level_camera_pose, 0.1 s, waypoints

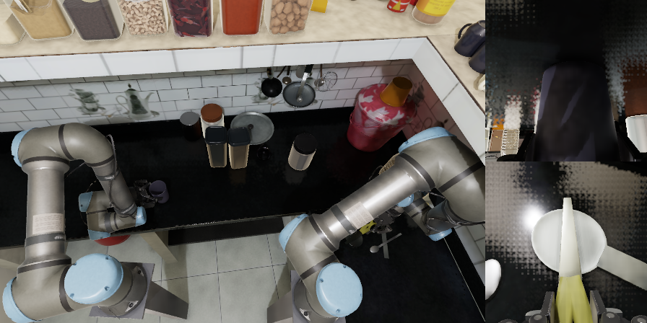R 610 1183 409, -47 84 -29, -53 0 85, 37. L -365 1128 560, 78 48 40, -46 0 89, 73. Camera 1199, 2 84 55, 100 -3 0
R653796352453584471447500585037 L409782390578548540454500589073

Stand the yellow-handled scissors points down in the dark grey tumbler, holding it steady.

R653790352453584471447500585000 L409782390578548540454501589034
